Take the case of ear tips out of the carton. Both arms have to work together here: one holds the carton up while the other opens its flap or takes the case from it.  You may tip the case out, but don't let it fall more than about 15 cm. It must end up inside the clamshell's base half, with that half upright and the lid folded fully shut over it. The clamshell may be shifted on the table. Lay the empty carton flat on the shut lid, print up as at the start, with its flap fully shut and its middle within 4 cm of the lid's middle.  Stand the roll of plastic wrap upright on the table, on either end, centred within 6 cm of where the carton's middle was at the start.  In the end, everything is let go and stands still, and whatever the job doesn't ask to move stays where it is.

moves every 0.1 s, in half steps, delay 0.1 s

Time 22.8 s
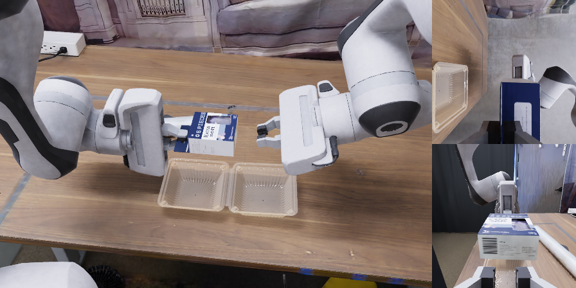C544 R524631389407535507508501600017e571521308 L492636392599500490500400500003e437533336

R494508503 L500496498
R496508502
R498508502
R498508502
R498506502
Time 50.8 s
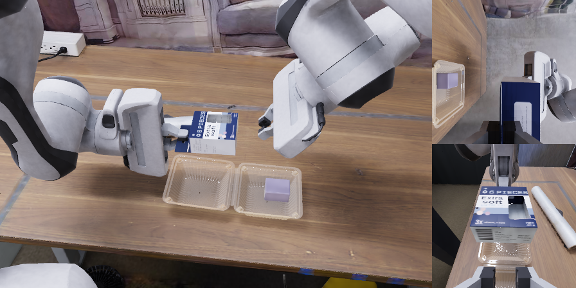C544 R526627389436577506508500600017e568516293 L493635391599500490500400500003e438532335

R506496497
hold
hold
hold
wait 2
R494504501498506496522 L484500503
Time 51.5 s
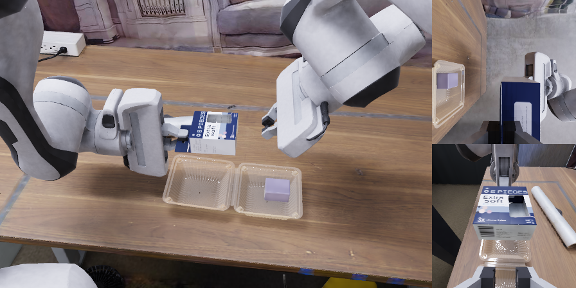C544 R527627389436577506509500600022e568516293 L492635391599500490500400500003e437532335

R488508503495510492522 L468500505
R476516504493520487512 L440500508
R465522507490526483500 L418500508
R460524506492526481500 L418498506
R457528508490528481500 L412498506
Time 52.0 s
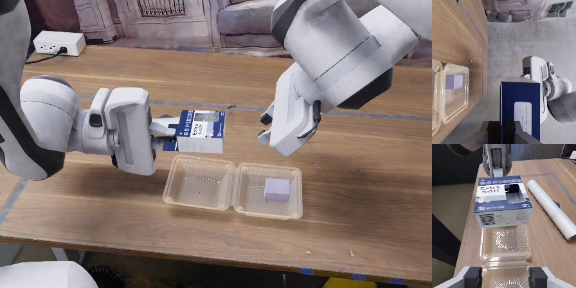C544 R524628389441580507519505598040e567516293 L483635393600501492501400500003e435533335

R459532510490530479500 L410498506
R463534514490530481500 L420500505500506498498
R461536514490530481500 L416500506500506498498
R459538516490532479500 L414500506500506496498
R459536516490530481500 L420500505500506496498
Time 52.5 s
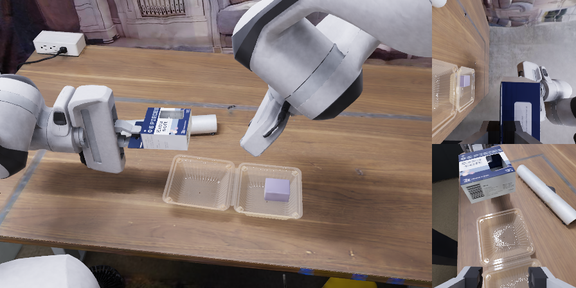C544 R519631389453588510537509592040e564516294 L467635394600501493501400500003e429535335

R456536518490530481500 L414500508500506498498
R454536520490532481500 L410500508500506498498
R454534522492530483500 L418500508500506498498
R452534527493532485500 L414500508500506498498
R450534529493532485500 L410500506500508498498
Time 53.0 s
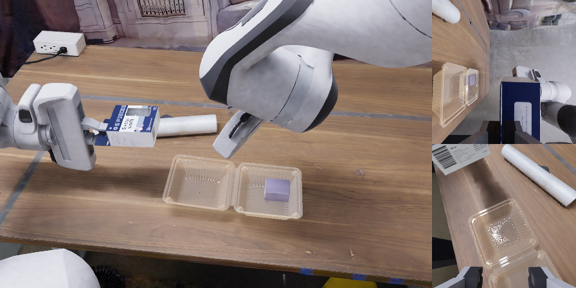C544 R513635388467594510555511583040e561518297 L451635396600501494501400500003e423538336

R454534528495530484500 L418500506500508498498
R453534531495530484500 L412500508500508498498
R450536529497532484500 L410502508500506498498
R452534529497530484500 L416502508500506498498
R450536529497532484500 L412502508500508496498
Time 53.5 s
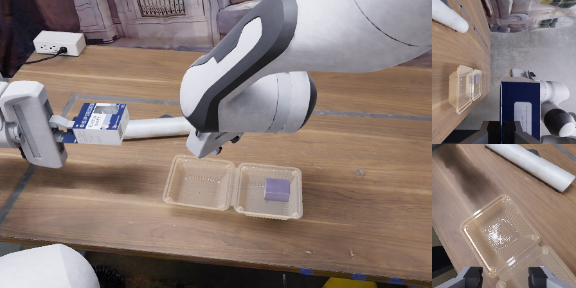C544 R507639390481598510573507568040e557520301 L433635398600501494501400499003e416543337

R448536529497532484500 L408502509500508496498
R450534527495530484500 L414502508500508498498
R448536525494530482500 L410502508500508498498
R446536525494532482500 L406502509500508498498
R450534525496528482500 L416500508500508498498
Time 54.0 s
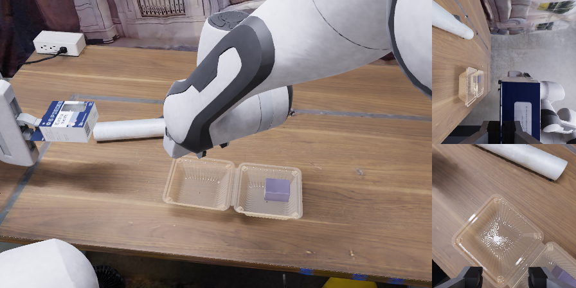C544 R501643390494599509585500552040e551523305 L418635399600500494500400499003e409549338

R444538527496532480500 L426502507500508498498
R440540528496536476500 L438502506498508498498
R434544528498542474500 L460502504498508498498
R428548529499544472500 L478502502500508500498
R426550529499544470500 L490500499500508500498
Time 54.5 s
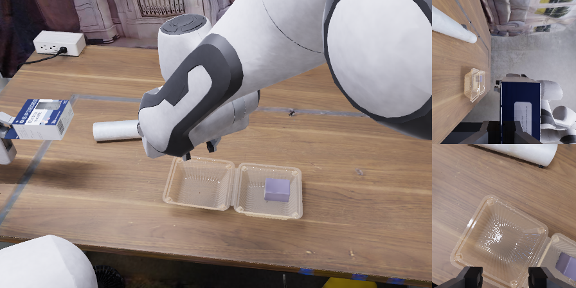C544 R495647391509599506594489532040e543528308 L409636400600500493499400500003e405553339

R424550529501544470500 L496498496500506500498
R427550531501542470500 L496496496500506500498
R431548531501538472500 L496496496500506500498
R441544530502530478500 L496496496500506500498
R446540529502524480500 L498496496500506500498
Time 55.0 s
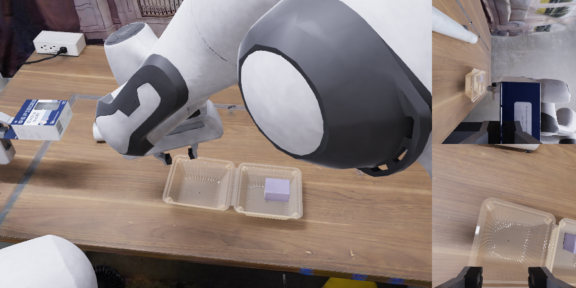C544 R486652393528596499596472504040e531537312 L409636401600500493500400500003e404554339

R452536525502520484500 L497496494500506500498
R454532522503518486500 L497496494500506500498
R456530518501516488500 L497496494500506500498
R455528516501514488500 L497496494500506500498
R457530514501512490500 L497496494500506500498
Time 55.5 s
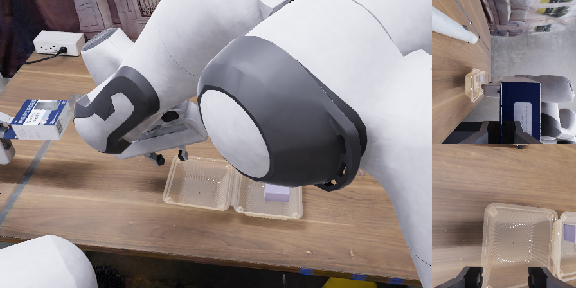C544 R483654394536593496593464493040e526543315 L409636400600500493500400500003e404554339

R455530512501512490500 L498496496
R459530510499510492500
R463526510500506496500
R467524509
R471520507
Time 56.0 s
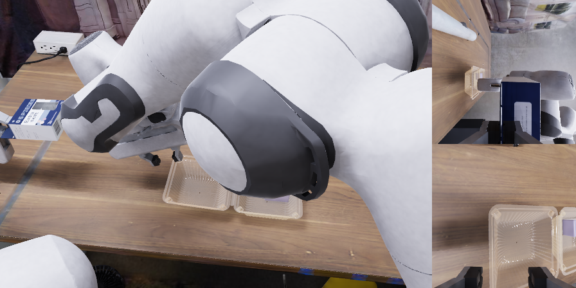C544 R480656395540591494590459487040e523547316 L408635400600500491500400500003e404554339

R472518505
R474518502
R474518502
R474520502
R474520500
R474520500
R474520500
R474520500
R474520500
R476518502
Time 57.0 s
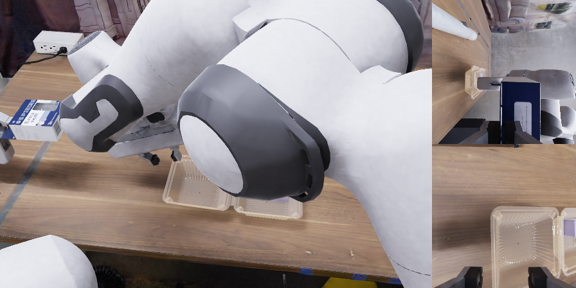C544 R479657395540592494591460487040e522549316 L408635400600500490500400500003e404555340

R482514504
R490506505
R496500504
R500498504
hold
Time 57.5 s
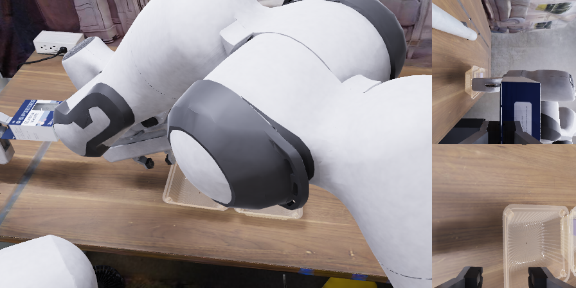C544 R477659396540591494590459487040e520551317 L408635400600500490500400500003e404555340

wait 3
R504506500
R508514497
R518536494498496500500
R525554492
R531564491500494502500
R531568493500494504500
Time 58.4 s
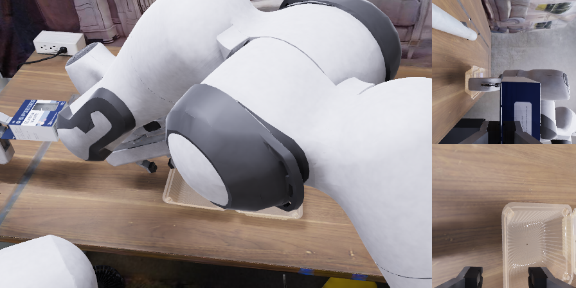C544 R479664395541591493590458487040e519553317 L408635400600500490500400500003e404555340

R532560495500494504500
R530552495500494504500
R524538498500496504500
R518528498500496504500
R512516499501496506495
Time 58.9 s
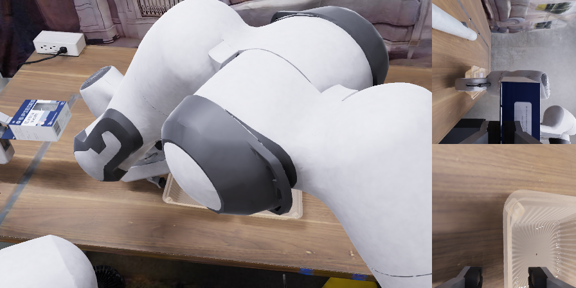C544 R483673394542590493590457488037e518556319 L408635400600500490500400500003e404555340

R508508499503496506495
R508504499501496506494
R508502499501496506494
R508502499500496504495
R508502497500496504494
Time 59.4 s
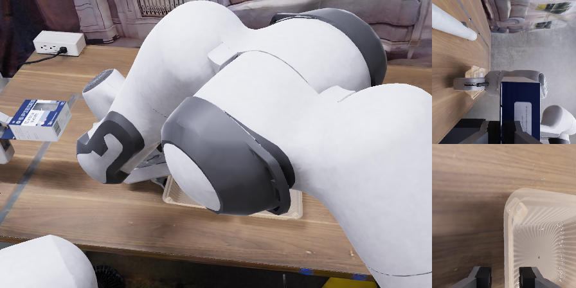C544 R483674394542591493590458488021e518556319 L408635400600500490500400500003e404555340

R508502497500496504494
R508502497500496504495
R508502497500496504495
R508502497500496504495
R506502497500496504495
